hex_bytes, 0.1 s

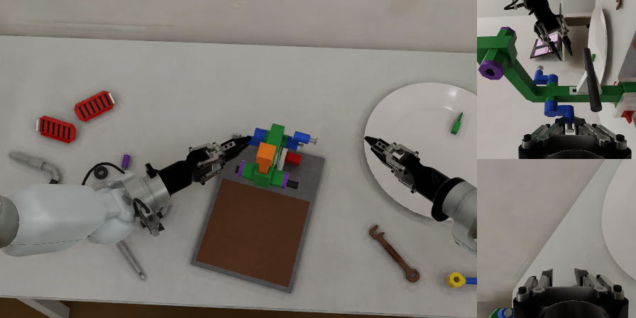R 248 949 464, -53 44 72, 48 86 -16, 37. L 14 952 473, 87 1 49, -1 100 0, 16. Camera 1092, 0 91 42, 100 0 0

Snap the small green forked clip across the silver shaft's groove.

83E8807FD75E7F87C5926800800800800800800FFF
